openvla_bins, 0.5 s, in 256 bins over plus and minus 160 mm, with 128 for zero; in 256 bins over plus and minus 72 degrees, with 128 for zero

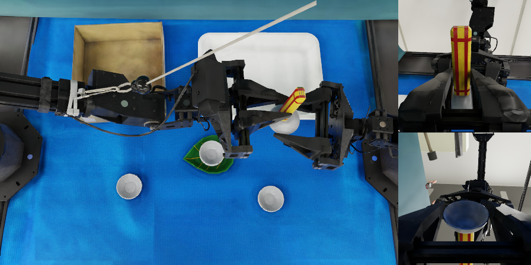R 148 -22 620, -99 -12 3, -12 95 -30, 53. L 135 -40 562, 100 -3 6, 5 96 -28, 21. Camera 798, 0 -28 -96

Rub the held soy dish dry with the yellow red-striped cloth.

128 129 128 116 127 129 45 94 152 121 123 106 140 0
